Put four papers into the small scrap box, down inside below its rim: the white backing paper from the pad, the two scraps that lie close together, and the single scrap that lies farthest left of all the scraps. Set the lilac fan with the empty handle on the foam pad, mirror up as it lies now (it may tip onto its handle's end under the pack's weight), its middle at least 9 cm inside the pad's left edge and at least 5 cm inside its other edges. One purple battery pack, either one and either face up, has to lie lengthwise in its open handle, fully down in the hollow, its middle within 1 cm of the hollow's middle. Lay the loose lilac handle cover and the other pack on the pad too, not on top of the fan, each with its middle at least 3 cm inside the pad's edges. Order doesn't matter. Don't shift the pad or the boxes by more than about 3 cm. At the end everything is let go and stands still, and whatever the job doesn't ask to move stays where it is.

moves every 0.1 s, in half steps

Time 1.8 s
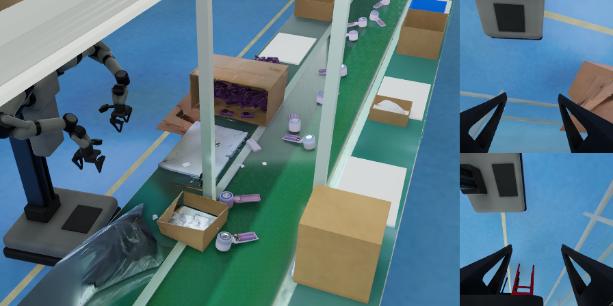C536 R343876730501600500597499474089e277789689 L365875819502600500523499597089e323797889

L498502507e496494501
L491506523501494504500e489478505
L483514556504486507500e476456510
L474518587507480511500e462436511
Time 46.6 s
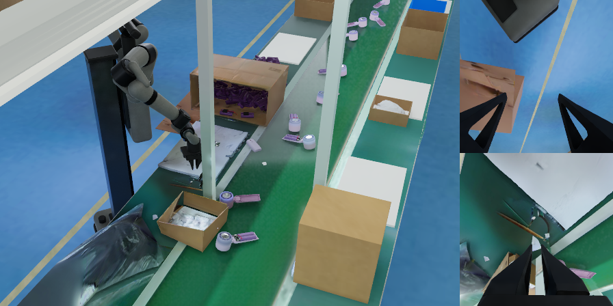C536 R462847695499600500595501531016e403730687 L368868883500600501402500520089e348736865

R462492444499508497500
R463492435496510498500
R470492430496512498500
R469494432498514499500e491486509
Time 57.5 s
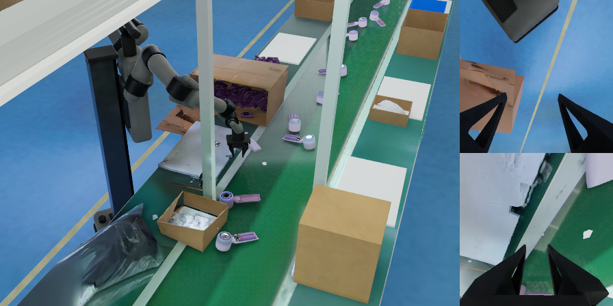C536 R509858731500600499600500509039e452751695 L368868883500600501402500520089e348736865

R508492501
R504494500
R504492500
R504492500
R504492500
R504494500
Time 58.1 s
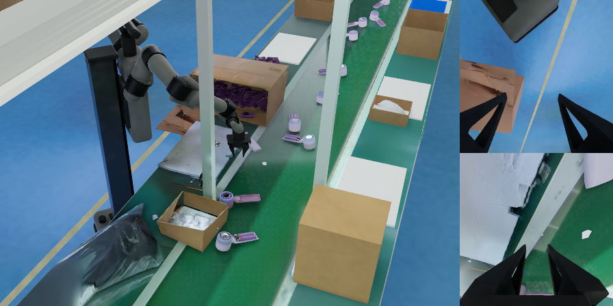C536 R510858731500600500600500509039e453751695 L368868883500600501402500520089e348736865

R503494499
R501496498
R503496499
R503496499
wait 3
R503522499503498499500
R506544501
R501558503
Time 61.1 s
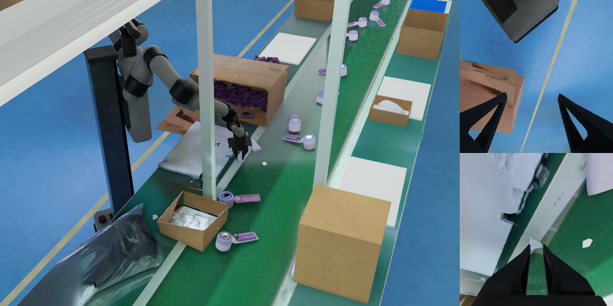C536 R512861733501600502599499511022e455754696 L369868883500600501402500520089e349736865

R504450486
R498478490
R494494493
R494494493
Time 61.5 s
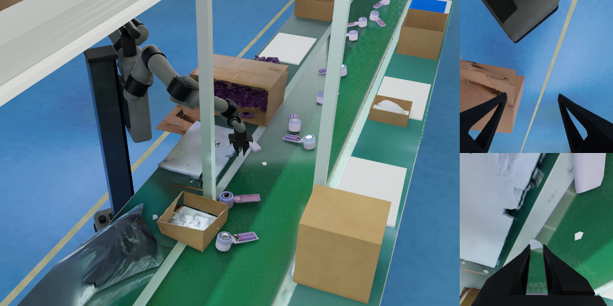C536 R513857733502600501599498511022e453751695 L369868883500600501402500520089e349736865

R497494492
R497494492
R496494494
R497496497
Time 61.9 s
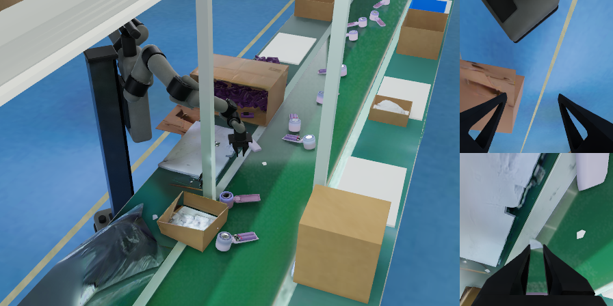C536 R512857732501600501599498510022e453751695 L369868883500600501402500520089e349736865

R498496499
hold
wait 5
R477492483
R453488467
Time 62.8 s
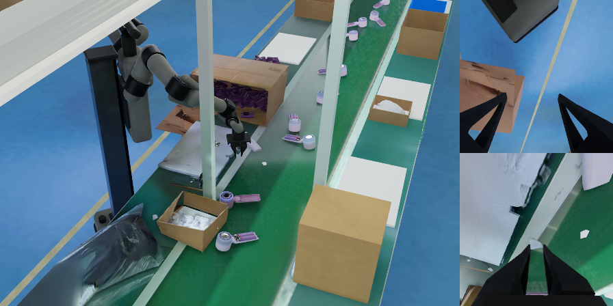C536 R508856730500600501599500510022e450749694 L369868883500600501402500520089e349736865

R445486452
R451482452
R451480457
R451482457
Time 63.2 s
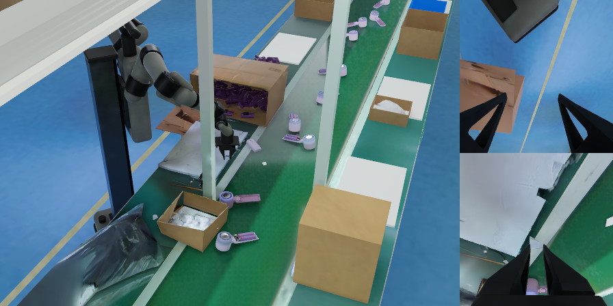C536 R496854722499600501600501509022e440743689 L368868883500600501402500520089e349736865

R453482453
R452482455
R452482455
R452482455
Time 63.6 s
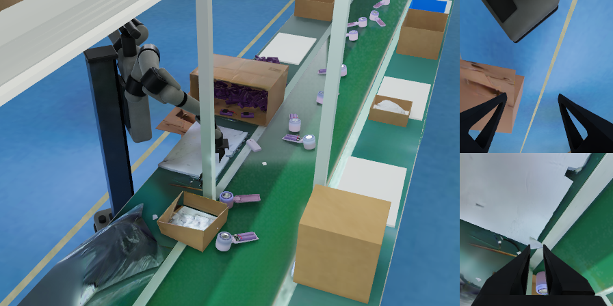C536 R484852713499600501600501509022e429738687 L368868883500600501402500520089e349736865

R452482455497500497500
R450482454
R449482456
R450482454
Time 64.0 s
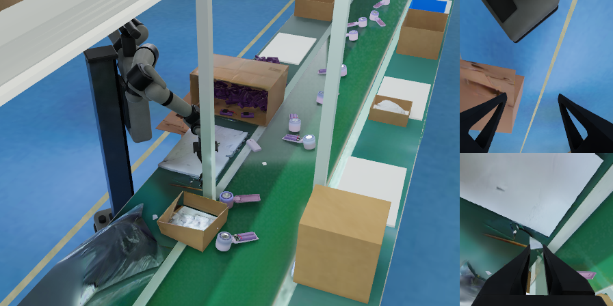C536 R473849704499600500600501509022e417733686 L368868883500600501402500520089e349736865

R450482454
R448484453
R452484450
R453486447
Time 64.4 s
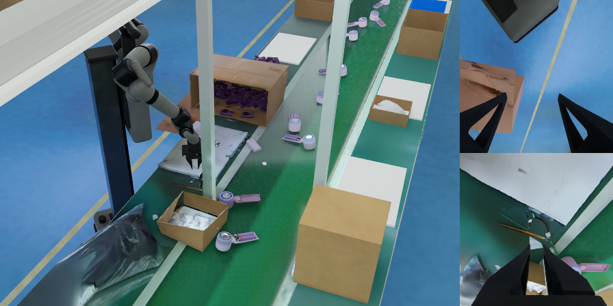C536 R463847696500600500600500510022e405730687 L368868883500600501402500520089e349736865

R460488441
R463490436498502499500
R469492427
R470494428498504499500
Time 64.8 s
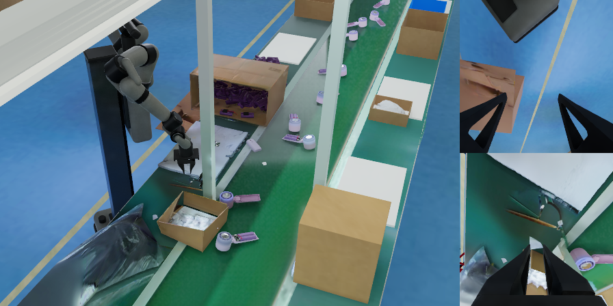C536 R455846685500600501600500508022e398728689 L368868883500600501402500520089e349736865

R472494424
R471494426498504499500
R471496426
R469496427497502501500
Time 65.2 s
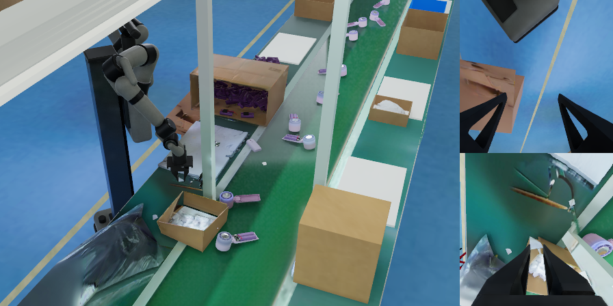C536 R450845671500600501600500506022e396727690 L368868883500600501402500520089e349736865

R473496427496502500500
R477496429496504498500
R485498430496504498500
R495498432497504497500e536502492
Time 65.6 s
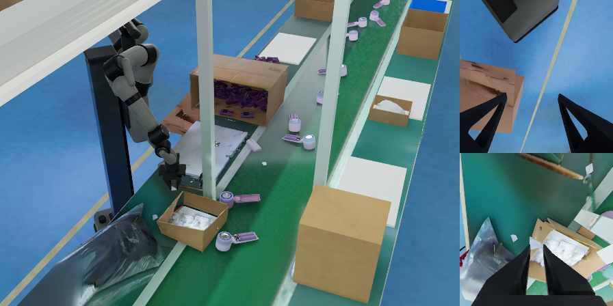C536 R445844658500600498600500501022e397728690 L368868883500600501402500520089e349736865

R512498438496504494500
R517500436495506496500
R532500438494508493500
R537500440493508490500
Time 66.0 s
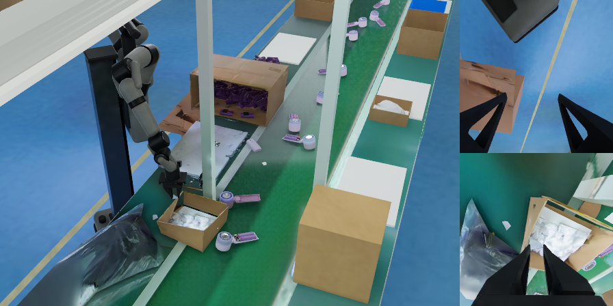C536 R449844643505600494600494495022e406730688 L368868883500600501402500520089e349736865

R534508447493506490500
R531516450494504493500
R525534467
R523540482499500497500
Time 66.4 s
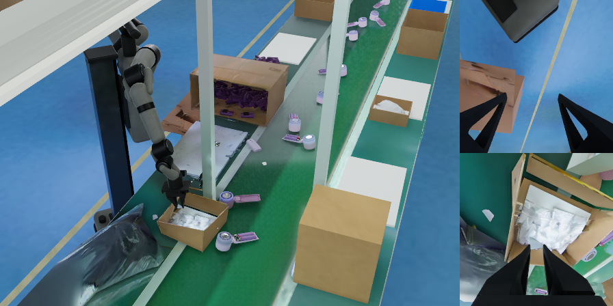C536 R453846633510599490599489490022e415734686 L368868883500600501402500520089e349736865

R517538496
R512530497
R508526497
R504524500
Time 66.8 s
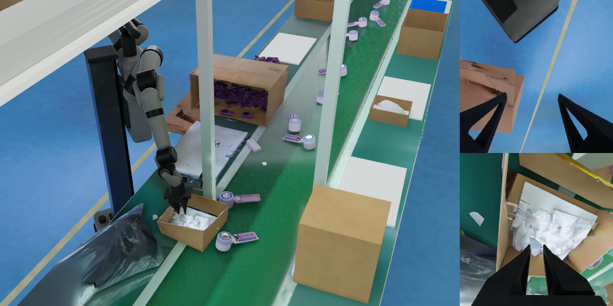C536 R455854633510599490599489490022e425739686 L368868883500600501402500520089e349736865

R506520501
R506514501
R504514500
R504512500
